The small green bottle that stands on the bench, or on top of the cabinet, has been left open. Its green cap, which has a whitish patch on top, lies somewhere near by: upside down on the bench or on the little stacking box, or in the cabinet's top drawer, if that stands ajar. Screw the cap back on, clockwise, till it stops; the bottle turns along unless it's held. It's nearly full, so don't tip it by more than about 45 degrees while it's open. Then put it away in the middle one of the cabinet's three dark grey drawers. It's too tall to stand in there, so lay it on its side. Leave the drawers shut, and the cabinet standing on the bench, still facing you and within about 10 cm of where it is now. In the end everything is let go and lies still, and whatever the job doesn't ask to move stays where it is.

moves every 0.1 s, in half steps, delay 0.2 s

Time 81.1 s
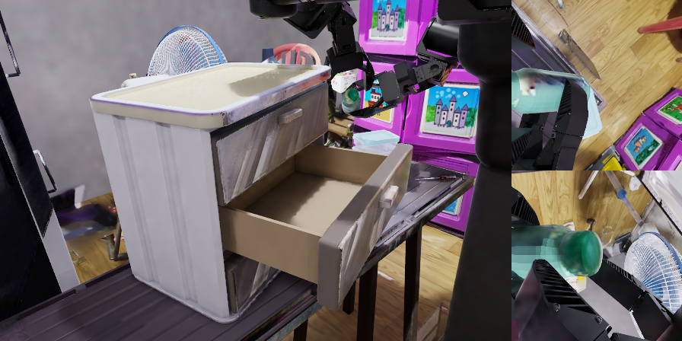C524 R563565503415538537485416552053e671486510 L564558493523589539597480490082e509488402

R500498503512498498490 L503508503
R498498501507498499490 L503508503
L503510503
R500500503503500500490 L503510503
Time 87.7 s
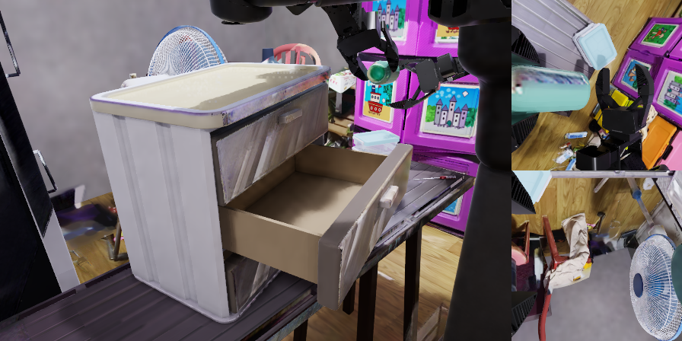C524 R587558505415535539482411542080e702482498 L573537458554573542582466454052e498488365

L504494473506504498490
L504494473505506496490
L502494472505506496490
L501494473506504498490
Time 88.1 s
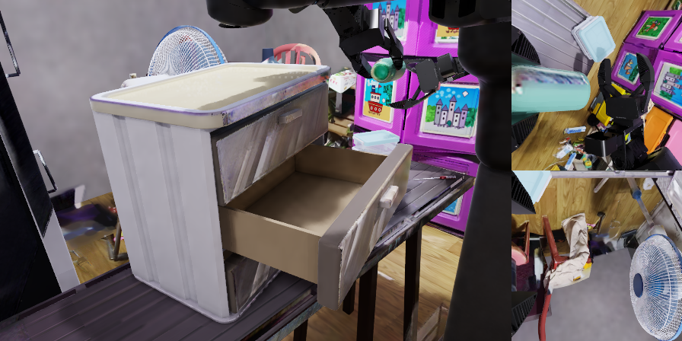C524 R587558505415535539482411542080e702482498 L573535452557570543579466449051e498489358

L504494473506504498490
L504494473505504496490
L501496473
Re491494505 L496498474503502497490
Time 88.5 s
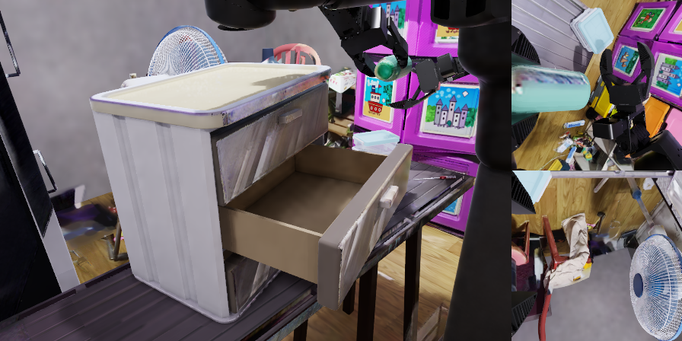C524 R587558505415535539482411542080e702482498 L574533447560567544577467445051e498489350

Re491494505 L498498473505504496490
L497500471503502495490
L498500470503502495490
L497498471503502497490
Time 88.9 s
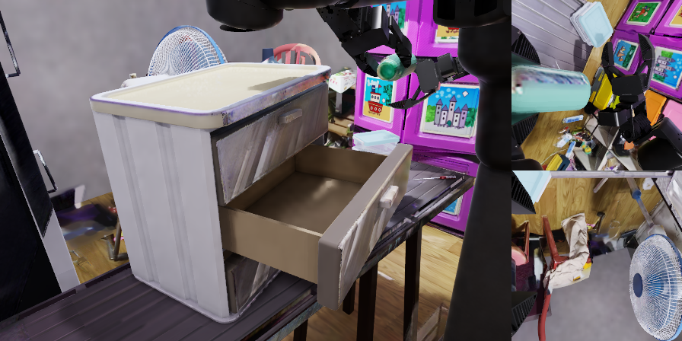C524 R587558505415535539482411542080e701481498 L574532441563564544574466443051e500489342

L498498473503502497490
L498498476503502495490
L495502473
L492506472500500497490
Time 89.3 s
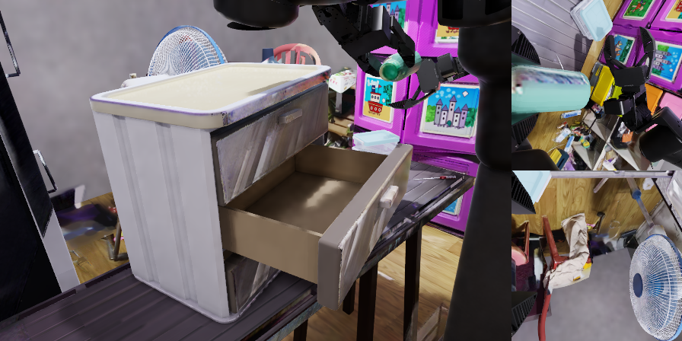C524 R587558505415535539482411542080e701481498 L573531435566560545572465440051e503488333

L491506474502500496490
L489506472500500494490
L491506471500500494490
L492506472
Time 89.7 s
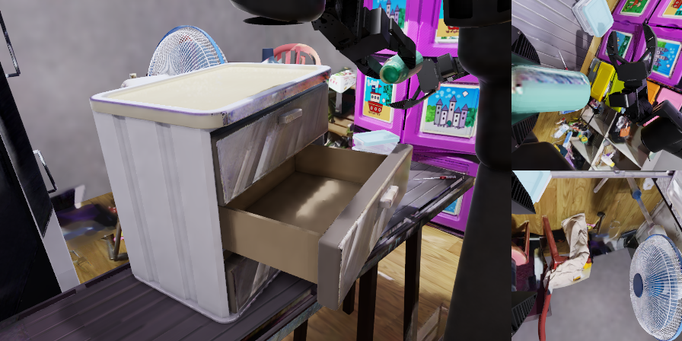C524 R587558505415535539482411542080e701481499 L572531430568558545571464439051e508488324

L492506472499500496490
L494504474500500494490
L489508475
L488510474
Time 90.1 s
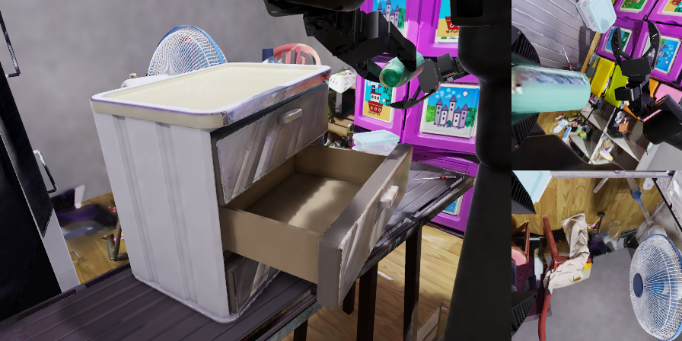C524 R587558505415535539482411542080e701481499 L570531424570555546569463438051e513486316

L486510475497498497490
L488510476
L488512476
L486510475500498497490
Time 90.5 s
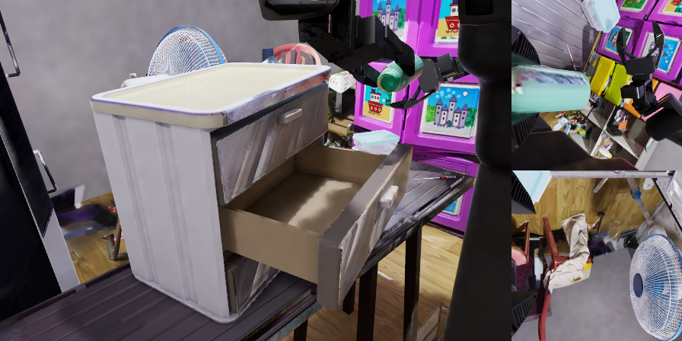C524 R587558505415535539482411542080e701481499 L567532419571554546569462439051e519485309

L486510475
Re491494505 L488512476497496497490
Re491494505 L486512478499496498490
L485512479500496503490
